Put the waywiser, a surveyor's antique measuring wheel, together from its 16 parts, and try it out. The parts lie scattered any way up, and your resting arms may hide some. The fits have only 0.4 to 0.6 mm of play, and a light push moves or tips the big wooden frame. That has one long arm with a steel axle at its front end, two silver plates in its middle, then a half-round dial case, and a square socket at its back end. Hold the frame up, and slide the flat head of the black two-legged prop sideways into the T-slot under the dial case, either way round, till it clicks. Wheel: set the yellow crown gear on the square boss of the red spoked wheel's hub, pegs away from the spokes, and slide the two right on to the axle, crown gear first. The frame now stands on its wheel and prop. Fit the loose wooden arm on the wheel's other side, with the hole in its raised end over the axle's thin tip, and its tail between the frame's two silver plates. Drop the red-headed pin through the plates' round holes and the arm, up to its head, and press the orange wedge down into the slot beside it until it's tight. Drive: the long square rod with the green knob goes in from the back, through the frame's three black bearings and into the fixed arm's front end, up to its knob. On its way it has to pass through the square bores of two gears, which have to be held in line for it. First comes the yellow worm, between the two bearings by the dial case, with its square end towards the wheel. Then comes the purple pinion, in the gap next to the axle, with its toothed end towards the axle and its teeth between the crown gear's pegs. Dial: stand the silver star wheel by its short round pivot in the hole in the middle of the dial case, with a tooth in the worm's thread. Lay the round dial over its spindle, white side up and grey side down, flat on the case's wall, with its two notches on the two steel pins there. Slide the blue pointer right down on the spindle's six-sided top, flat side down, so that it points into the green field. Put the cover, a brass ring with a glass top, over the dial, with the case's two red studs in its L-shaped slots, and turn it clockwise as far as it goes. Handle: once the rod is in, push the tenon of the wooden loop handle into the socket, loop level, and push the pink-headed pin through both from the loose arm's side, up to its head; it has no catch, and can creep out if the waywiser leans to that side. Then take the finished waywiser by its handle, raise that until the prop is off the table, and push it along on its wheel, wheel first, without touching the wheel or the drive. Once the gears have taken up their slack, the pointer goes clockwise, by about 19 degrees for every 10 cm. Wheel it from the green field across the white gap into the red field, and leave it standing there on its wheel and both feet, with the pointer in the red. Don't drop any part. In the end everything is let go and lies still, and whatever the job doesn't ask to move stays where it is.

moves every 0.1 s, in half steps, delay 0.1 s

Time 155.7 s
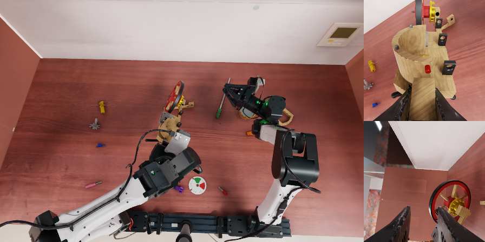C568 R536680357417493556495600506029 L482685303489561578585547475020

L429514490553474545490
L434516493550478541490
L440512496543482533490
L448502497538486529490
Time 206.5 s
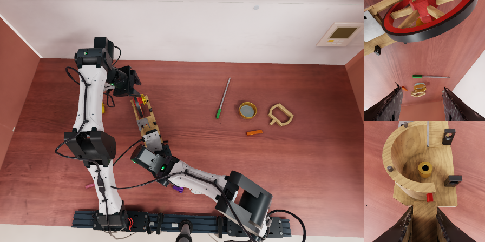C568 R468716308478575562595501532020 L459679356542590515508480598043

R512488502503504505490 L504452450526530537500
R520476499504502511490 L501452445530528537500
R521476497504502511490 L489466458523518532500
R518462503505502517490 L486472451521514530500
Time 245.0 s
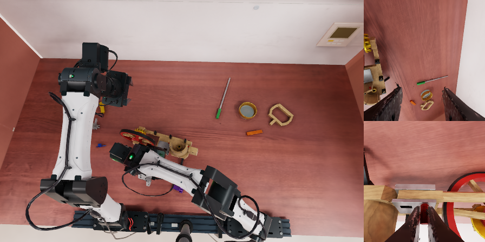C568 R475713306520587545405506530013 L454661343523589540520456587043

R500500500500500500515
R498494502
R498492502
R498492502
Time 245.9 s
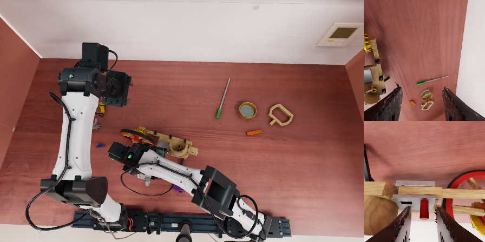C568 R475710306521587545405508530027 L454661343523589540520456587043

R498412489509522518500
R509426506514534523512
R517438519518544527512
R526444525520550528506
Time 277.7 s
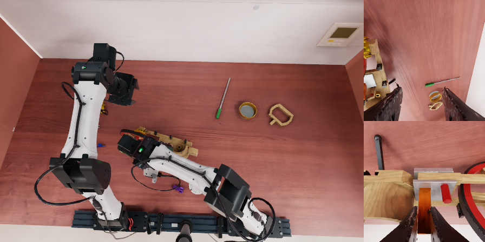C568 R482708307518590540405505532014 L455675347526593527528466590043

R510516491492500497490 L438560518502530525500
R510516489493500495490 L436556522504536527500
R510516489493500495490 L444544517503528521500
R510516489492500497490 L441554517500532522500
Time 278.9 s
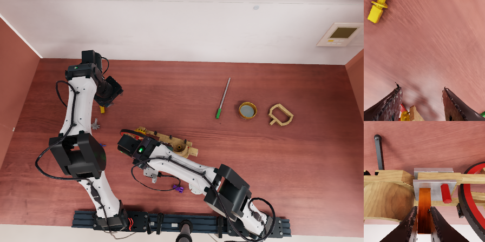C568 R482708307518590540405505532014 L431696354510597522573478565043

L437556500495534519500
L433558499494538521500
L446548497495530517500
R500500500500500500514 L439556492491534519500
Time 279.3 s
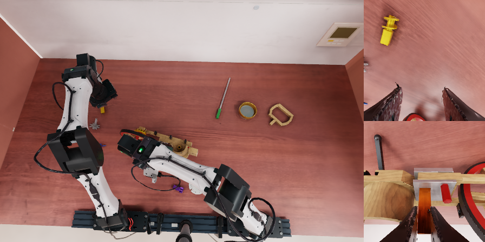C568 R482708307518590540405505532014 L422703355505598520584485552043

R500500500500500500508 L434558493490538521500
R500500500500500500505 L444548495493530517500
R491472505503500505500 L439554492491534517500
R485448506507500509500 L435556489491538519500
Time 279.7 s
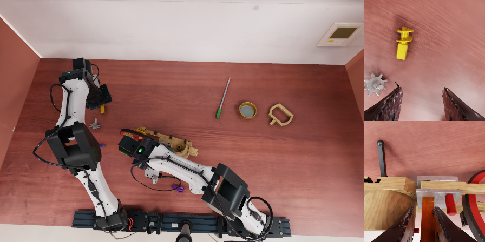C568 R483710306520590538405508532021 L414711354501599516593493536043

R482448509508500511500 L445550489491530515500
R475424504510500516500 L460562497494526509500
R473402493510500516500 L476568510499522506500
R476384496515506519500 L487556506497516504500
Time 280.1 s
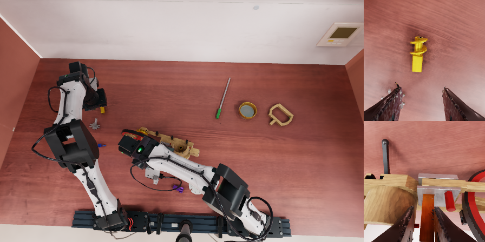C568 R484707305523590536406512532021 L407718356497598517598499522043

R479380503520512524500 L491542492494508501500
R499398520524526528516 L491520492
R515410535529536533516 L491512494
R522412540532542538509 L491512494
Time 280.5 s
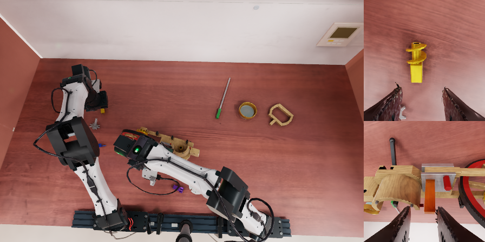C568 R484700303522590537408506539036 L407722355498599515598499518043

R532416542532546538500 L491512494
R534424542532548538500 L491510494
R532430540533548536500 L493508495
R532438540531550535500 L496506497
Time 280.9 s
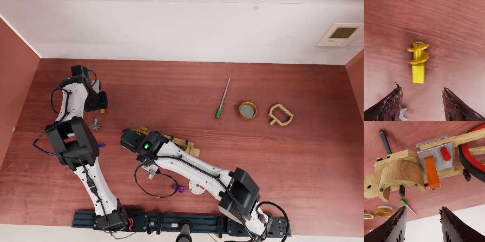C568 R489695307518589542420489559037 L406722355498599515598500518043

R530442541530550537500 L498506498
R528446541530546537500
R526448537529542533500
R523448530528536529500
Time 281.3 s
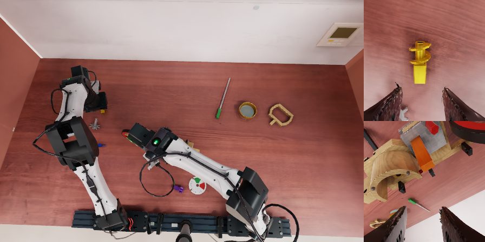C568 R492695311517588545435476572037 L406723355497599515598500518043

R514448525523524522500
R513448522521522522500
R512448526523522522500
R515448529522524524500
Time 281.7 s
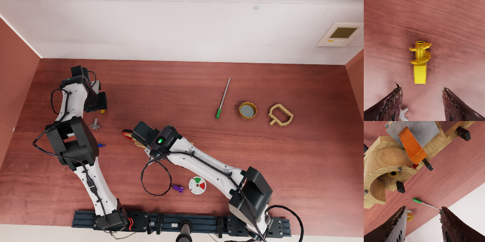C568 R494696313517587547447468578037 L406723355497599515598500518043

R517448529524524524500
R514448525523520522500
R511446518520514515500
R506446515518510513500
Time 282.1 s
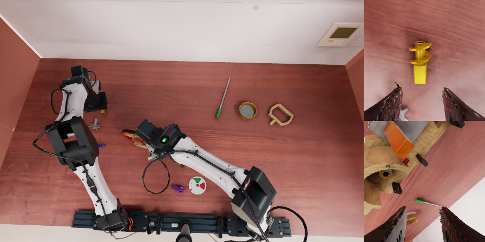C568 R496697315516586549456462581037 L406723355497599515598500518043

R506444515516508513500
R504446515516506511500
R504446515516504511500
R504452513514504511500
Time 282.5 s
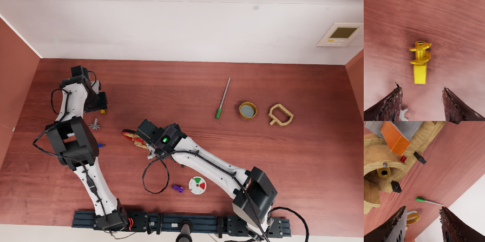C568 R496694315515584551458458581037 L406723355497599515598500518043

R502468511509504506500
R501486506
R497498504
R495500503
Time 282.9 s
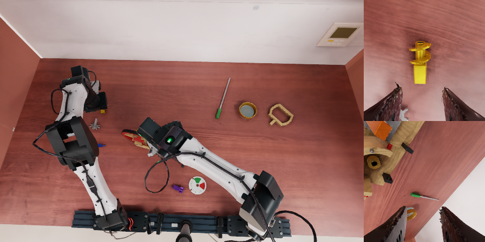C568 R496690316514583555461454579037 L406723355497599515598500518043

R496500501
R496500501
R496502501
R496504501
R498506500
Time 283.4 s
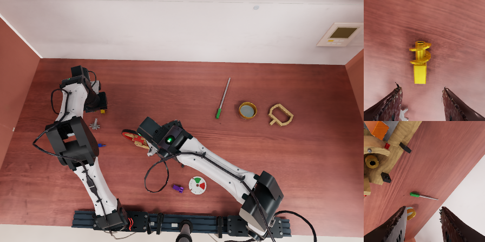C568 R496689317513582555461453579037 L406723355497599515598500518043

R498508500
R498508500
R498508500
R500506500
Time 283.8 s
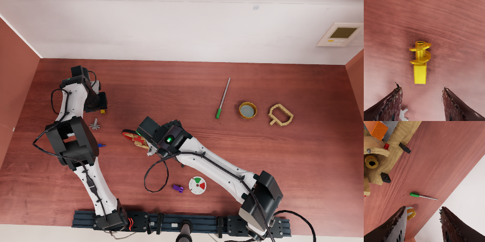C568 R496689317513582555461453579037 L406723355497599515598500518043

hold
R509506510505512509500
R515510519509524518500
R526516527514534527500
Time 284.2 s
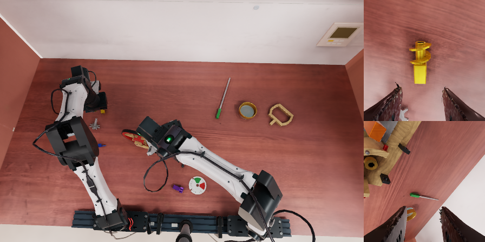C568 R496689318513582556464451580037 L406723355497599515598500518043

R539522523512540526500
R543516519514542527500
R539504521517544531500
R541500519519544532500
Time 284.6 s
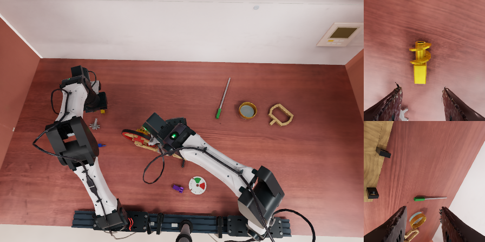C568 R499696323513580559490442581037 L406723355497599515598500518043

R543498519521544534500
R546496518521544534500
R548498516521542534500
R548498514521542534500
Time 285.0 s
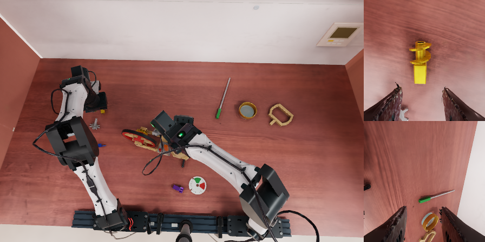C568 R503699328514576563517435574037 L406723355497599515598500518043

R549498512521542534500
R549498510521542534500
R549496510521542534500
R551496508521542534500
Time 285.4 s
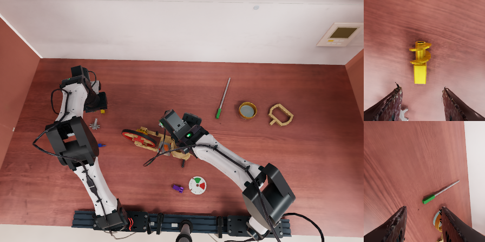C568 R508701331515573567539434564037 L406723355497599515598500518043

R551498508522542536500
R551498508522542536500
R552500507522542536500
R552502507522542536500
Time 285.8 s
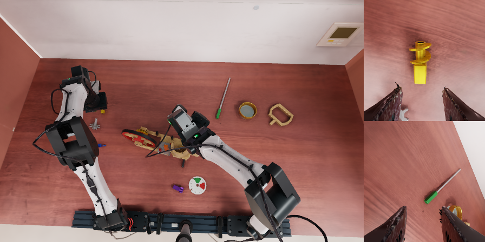C568 R514704335517568571565438544037 L406723355497599515598500518043

R552504505522540536500
R554516505522542536500
R556528505521542534500
R554530503521542534500
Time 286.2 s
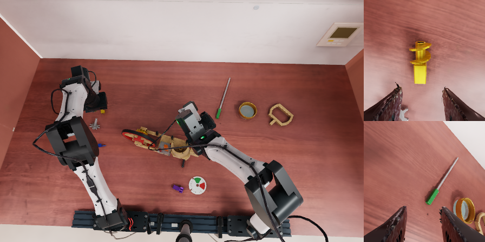C568 R519708338519564574580446525037 L406723355497599515598500518043

R552532503519540534500
R552540503519540534500
R552550503519538532500
R553562501517538531500
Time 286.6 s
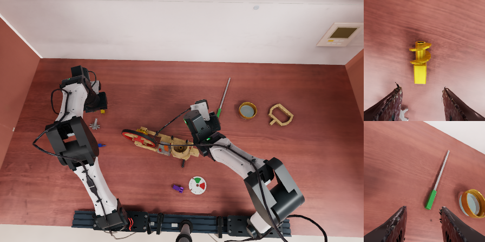C568 R524710342522558578593462501037 L406723355497599515598500518043

R551570498515536529500
R540552492509526520500
R536548490507524517500
R534540493509522518500
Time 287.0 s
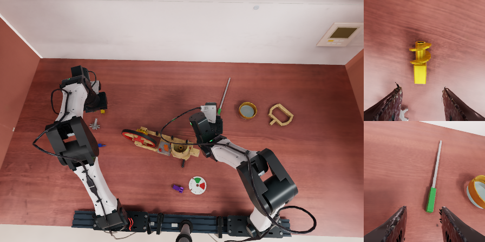C568 R529718345527554580596478482037 L406723355497599515598500518043

R536544494509522518500
R535542487504518511500
R527538484504514511500
R519532485504512511500
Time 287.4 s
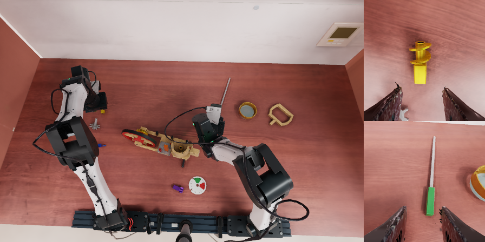C568 R532722347529552581596489473037 L406723355497599515598500518043

R519534483504510511500
R519536483502510511500
R519536483502510511500
R517534485502508511500
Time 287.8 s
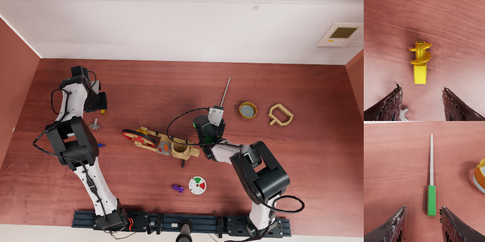C568 R532724347529551581595496469037 L406723355497599515598500518043

R515530482501506508500
R513524482
R511520482
R511516484
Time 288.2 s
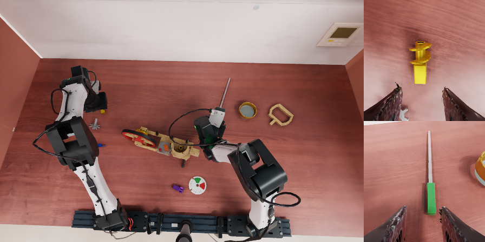C568 R533726347529550582594501466037 L406723355497599515598500518043

R511516484
R511516484
R508512487
R503506492
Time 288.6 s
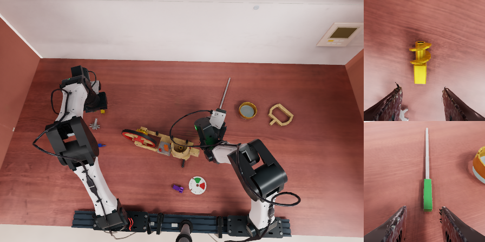C568 R534728346529551581594500466037 L406723355497599515598500518043

hold
hold
hold
hold
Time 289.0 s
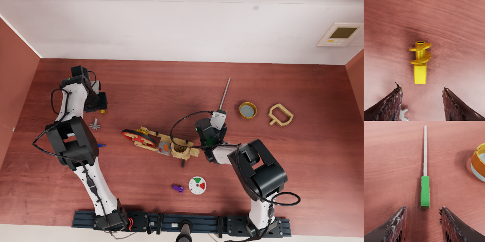C568 R535728345530551581594500466037 L406723355497599515598500518043

R499494520502498498500 L494502513502496500500
R497488540506496499500 L486504524506494503500
R504500547 L486514524504494503500
R504506549502496498500 L488516522504494503500
R500506538 L491506519504496501500
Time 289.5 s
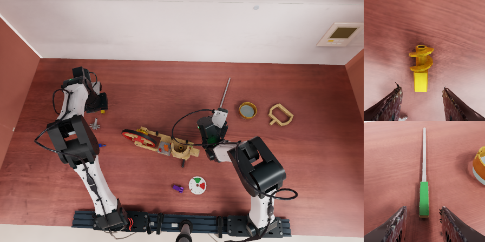C568 R537730349530550581594501465037 L405728356497599513598500519043

R499506532 L496504513
R497504528502496498500 L498500512504498501500
R500506526500498498500 L501502506
R498502524 L504504501500498500500
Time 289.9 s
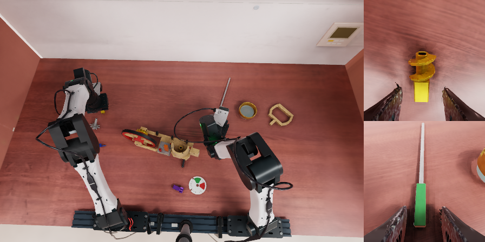C568 R538733350530551581594501465037 L405729356497599514598500519043

R494496523 L502510500
R493496519 L503516496
R491496517 L501522496
R491496515 L501524494496500499500
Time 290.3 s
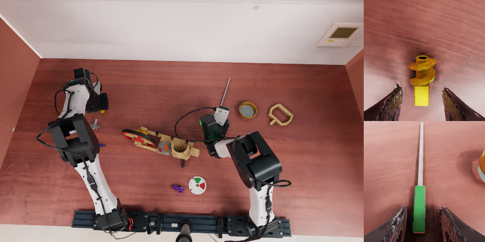C568 R539734352530551581593501464037 L405730357497599515598500519043

R493496515 L501520494
R494496511 L501514494
R497496508 L501506496
R497496504 L501504496
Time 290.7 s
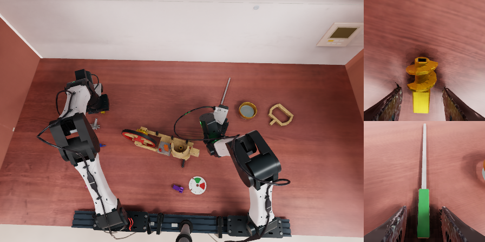C568 R538734353529551581594500466037 L405732357497599514598500519043

R500496502 L501504496
L501504496
L501504496
L500504498
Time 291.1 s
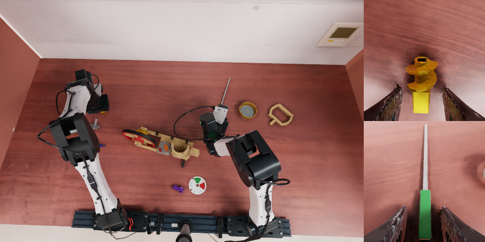C568 R538733353529551581594500466037 L405733357497599514598500519043

hold
hold
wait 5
R500496502500500500462 L500498500500500500460
R500498502500500500462 L500498500500500500460
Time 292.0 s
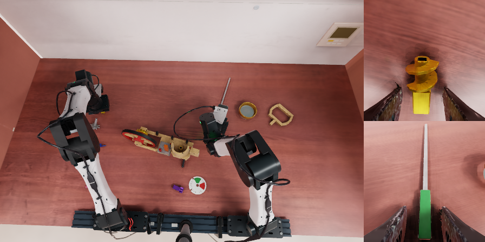C568 R538733353529551581594500466025 L405733357497599513598500519031

R500498500500500500486 L500498500500500500481
R500498500500500500489 L500498500500500500485
R500498500500500500489 L500498500500500500485
R500498500500500500489 L500498500500500500485
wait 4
R494482499502500500490 L499482506502500500490
R490464500504498501490 L498466512506500501490
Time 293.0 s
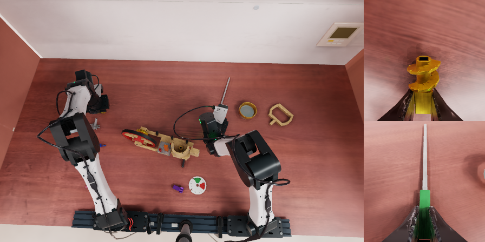C568 R538733353529551581594499466011 L405733357497599513598501519016

R497448495502498500490 L502440514508500499490
R503434492502498502490 L503414519512500500490
R511432480501488504490 L502390525516500501490
R520442467497476508490 L500372526518500503490
